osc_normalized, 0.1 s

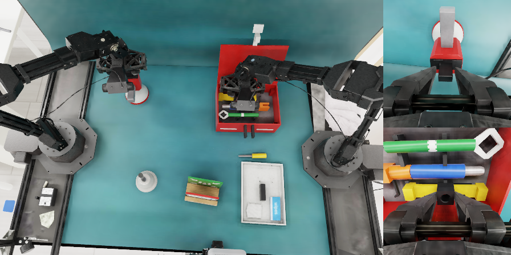R 221 -137 59, 1 1 -100, -1 100 1, 28. L 232 252 165, 14 0 -99, -12 99 -2, 27. Camera -254 9 988, 34 2 -94, 5 -100 0

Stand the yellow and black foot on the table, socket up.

[0.000, 0.009, 0.089, 0.018, -0.004, 0.003, 0.61, 0.002, 0.002, -0.002, 0.000, 0.000, 0.000, -0.33]
